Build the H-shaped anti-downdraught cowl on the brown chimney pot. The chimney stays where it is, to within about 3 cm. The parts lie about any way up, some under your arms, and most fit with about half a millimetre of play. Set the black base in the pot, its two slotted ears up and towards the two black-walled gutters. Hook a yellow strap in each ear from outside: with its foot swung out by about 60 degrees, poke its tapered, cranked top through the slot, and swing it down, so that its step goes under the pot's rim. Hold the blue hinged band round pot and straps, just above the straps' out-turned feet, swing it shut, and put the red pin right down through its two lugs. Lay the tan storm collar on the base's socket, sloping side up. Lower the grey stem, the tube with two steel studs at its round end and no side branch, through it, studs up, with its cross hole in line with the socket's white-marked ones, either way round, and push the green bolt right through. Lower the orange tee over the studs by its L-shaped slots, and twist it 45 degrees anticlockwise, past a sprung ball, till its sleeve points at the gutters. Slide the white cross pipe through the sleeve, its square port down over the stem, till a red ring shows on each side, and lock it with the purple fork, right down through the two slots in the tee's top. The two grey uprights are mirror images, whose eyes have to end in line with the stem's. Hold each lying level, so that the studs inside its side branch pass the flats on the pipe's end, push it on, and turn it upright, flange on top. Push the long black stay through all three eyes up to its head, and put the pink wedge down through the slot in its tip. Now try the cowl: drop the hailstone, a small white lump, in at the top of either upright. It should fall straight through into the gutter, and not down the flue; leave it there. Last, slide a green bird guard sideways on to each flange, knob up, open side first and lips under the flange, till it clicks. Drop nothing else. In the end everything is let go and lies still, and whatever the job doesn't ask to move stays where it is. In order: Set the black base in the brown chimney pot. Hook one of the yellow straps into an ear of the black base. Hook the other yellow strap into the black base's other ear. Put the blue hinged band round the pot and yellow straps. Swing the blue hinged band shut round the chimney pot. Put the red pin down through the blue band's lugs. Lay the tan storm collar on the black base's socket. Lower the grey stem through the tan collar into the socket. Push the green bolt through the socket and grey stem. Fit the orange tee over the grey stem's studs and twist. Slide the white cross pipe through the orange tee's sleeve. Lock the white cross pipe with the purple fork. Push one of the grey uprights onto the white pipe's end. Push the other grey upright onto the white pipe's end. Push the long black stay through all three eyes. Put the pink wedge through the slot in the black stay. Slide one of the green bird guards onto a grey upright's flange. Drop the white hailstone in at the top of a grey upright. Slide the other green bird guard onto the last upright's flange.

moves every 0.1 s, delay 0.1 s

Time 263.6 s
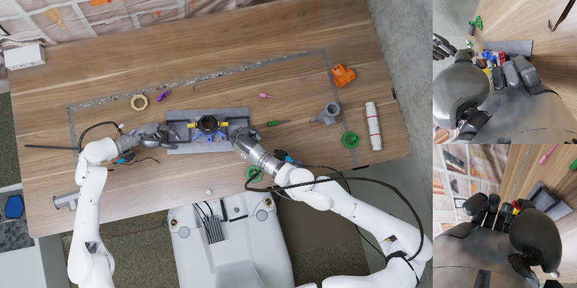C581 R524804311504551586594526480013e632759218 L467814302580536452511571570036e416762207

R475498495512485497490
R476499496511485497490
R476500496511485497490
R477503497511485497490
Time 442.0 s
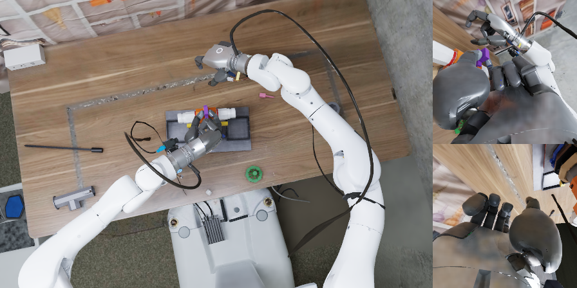C581 R494786354479598493550504413049e588728269 L494771318495514599599488507009e400727207

L501507500
L501507500
L500507500
L500507500
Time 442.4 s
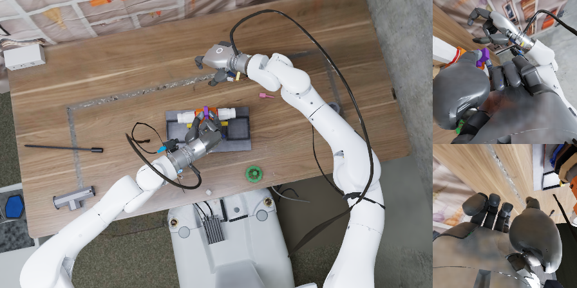C581 R494786354479598493550504413049e588728269 L494773318495514599599488507009e400728207

L500506500
L500504500
hold
hold
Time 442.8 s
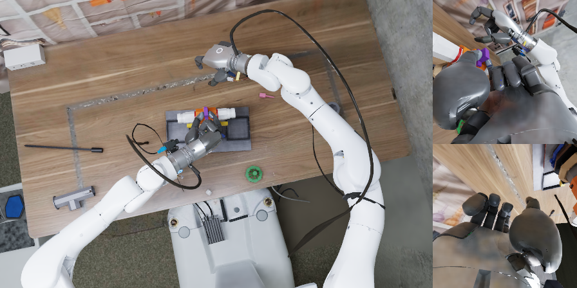C581 R494786354479598493550504413049e588728269 L494775318495514599599488507009e400729207

hold
L501500500500500500514
L502500500
L502500500500500500505
L502499500500500500495
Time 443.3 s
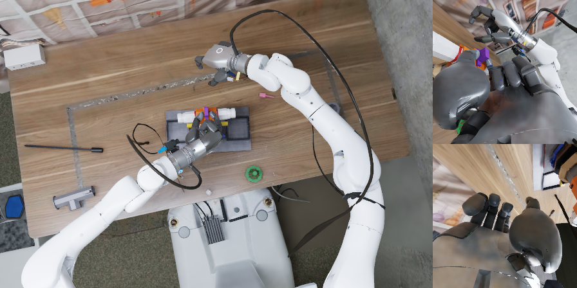C581 R494786354479598493550504413049e588728269 L495775318495514599599488507017e401729207

L502499500500500500505
L502499501500500500508
L501499501500500500511
L500499501500500500508
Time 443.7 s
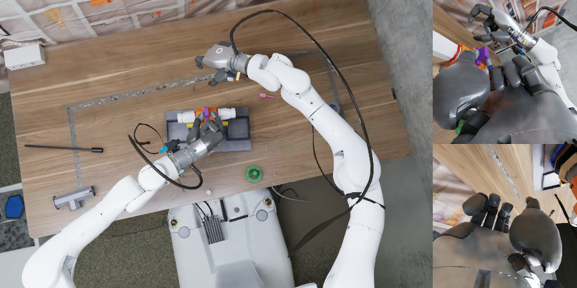C581 R494786354479598493550504413049e588728269 L495775318495514599599488506021e401729208

hold
hold
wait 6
L495488497
L491476494
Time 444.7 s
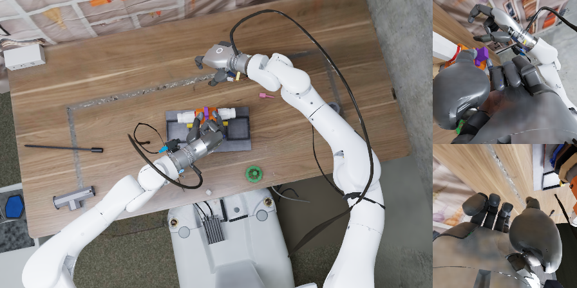C581 R494786354479598493550504413049e588728269 L495775318495515599599488506026e400729207

L483464495501498499500
L480459496501497498500
L475472508499492495500
L473486520498487492500
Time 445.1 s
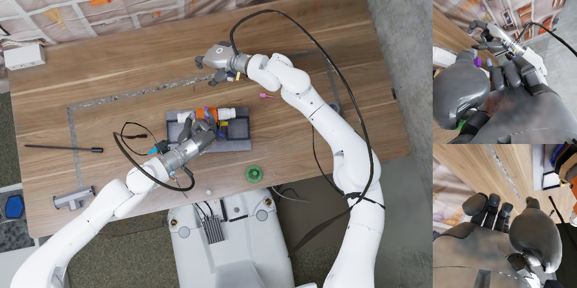C581 R494786354479598493550504413049e588728269 L489763317492516598598485510026e398724202

L479497518498489494500
L477501515497490494531
L473503516496488492531
L474503514497490494516
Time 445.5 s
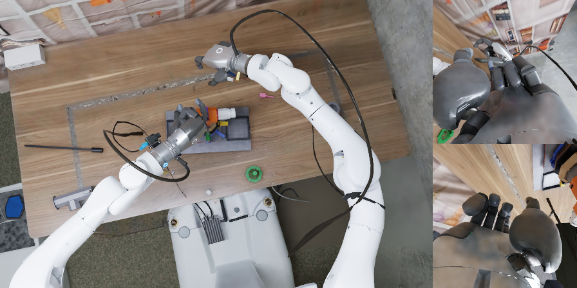C581 R494786354479598493550504413049e588728269 L480761324479522595594476526048e397723202

L473505510497490494505
L468507510496488492500
L470507508496489494500
L469508506496490494500
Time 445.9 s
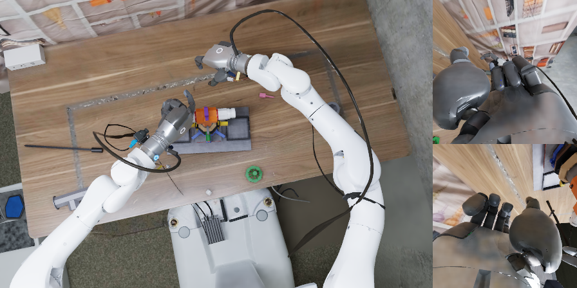C581 R494786354479598493550504413049e588728269 L469763328468529590586469541058e397724200

L467510504496489493500
L465511504496489494500e498507490
L467513501495490494500
L465513499495489493500
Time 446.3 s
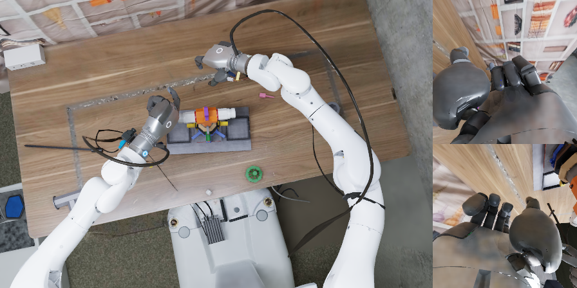C581 R494786354479598493550504413049e588728269 L457766330459538583576464554058e396725197

L463514498496489494500
L465516496495490494500
L465518494495490494500
L463518493495489494500
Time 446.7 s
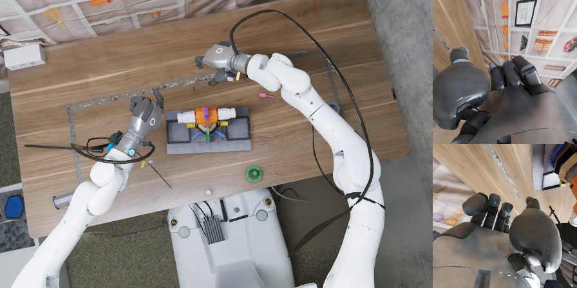C581 R494786354479598493550504413049e588728269 L444771329452548574564462566058e395726193

L476514494496493497500
L478514493496494497500
L474516490496493495500
L465520488495490495500
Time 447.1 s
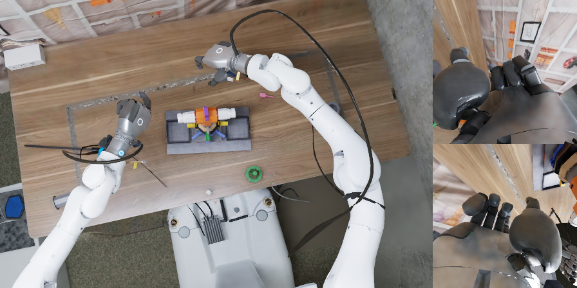C581 R494786354479598493550504413049e588728269 L435776327448555566554461575058e394726190

L477514492496494497500
L479514491497494497500
L475517487496493496500
L468522483495491495500
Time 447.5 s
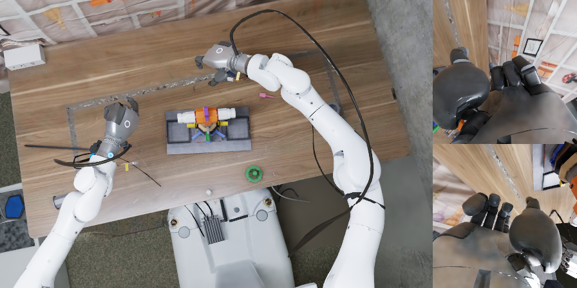C581 R494786354479598493550504413049e588728269 L425782323446561558544462581058e394726186

L480514489496495497500
L480514489497495498500
L477516485496493496500
L469521480495491495500
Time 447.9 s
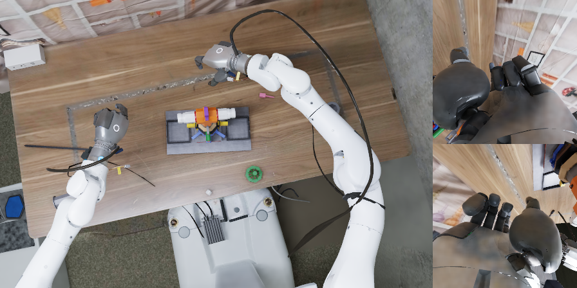C581 R494786354479598493550504413049e588728269 L416787319445567550535465587058e393725183

L480514487496495498500
L481514486497495498500
L478516482496494496500
L471521477495492496500
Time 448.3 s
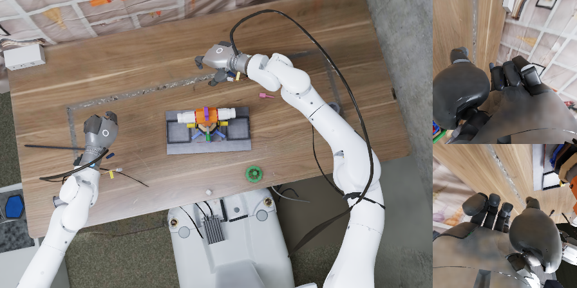C581 R494786354479598493550504413049e588728269 L408793313444572542526467591058e393725179

L482514486496495498500
L483514485497495498500
L479516480496494497500
L473519474496493496500e505524474
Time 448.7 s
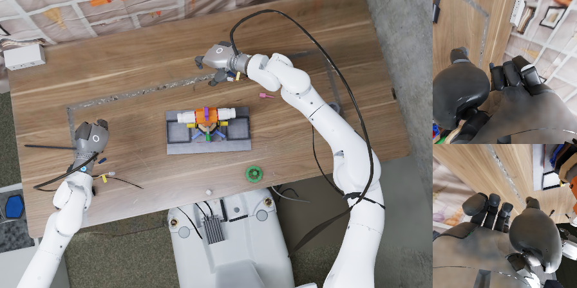C581 R494786354479598493550504413049e588728269 L400798308444576533517472594058e393723176

L479516476497494496500e506528473
L476519469496493496500e507537465
L474522465496492495500e509544460
L469526460494491495500e509551456
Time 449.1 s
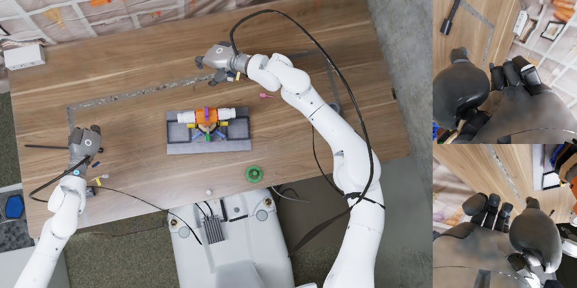C581 R494786354479598493550504413049e588728269 L394802303446579528511474596058e393718176

L475522468495493496500e509560457
L476521468495493497500e509562456
L478520469495493497500e510565455
L478519469495492496500e510573452
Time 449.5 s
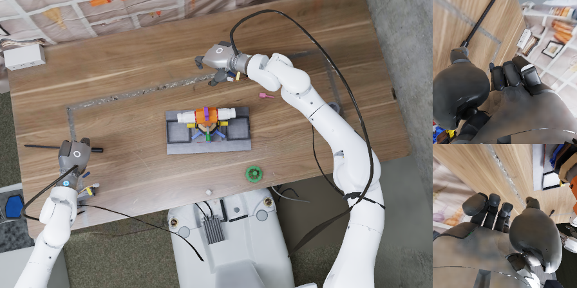C581 R494786354479598493550504413049e588728269 L385808292448583518500479598058e394714172

L485513479497495498500e510581453
L486511479498496499500e512590447
L484512472498495497500e515599440
L479514465498493497500e518607433
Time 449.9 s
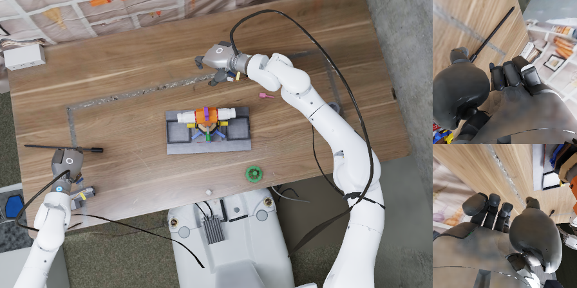C581 R494786354479598493550504413049e588728269 L379814285451587508492487599058e394714171

L486507474501495499500e519613431
L487507469502494499500e523619424
L483511459501492498500e526624418
L477513451501491498500e528628412
